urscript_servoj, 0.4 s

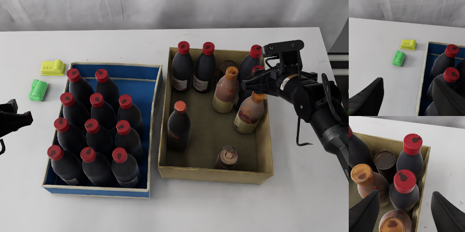R joints 8 88 -69 0 31 1, 428 -240 239, 72 9 -69, 12 -99 0, 54. L joints 12 59 -58 -4 42 4, 302 338 320, 80 12 -60, 14 -99 -1, 54. Camera -3 0 865, 46 -2 -89, -2 -100 1
servoj([0.1478, 1.5424, -1.1982, -0.0053, 0.5393, 0.0160]) # right
rq_move(117) # right
servoj([0.2007, 1.0239, -1.0057, -0.0649, 0.7348, 0.0633]) # left
rq_move(118) # left

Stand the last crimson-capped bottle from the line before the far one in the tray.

servoj([0.1530, 1.5866, -1.2485, -0.0068, 0.5380, 0.0172]) # right
rq_move(118) # right
servoj([0.2092, 1.0289, -0.9828, -0.0868, 0.7740, 0.0875]) # left
rq_move(116) # left
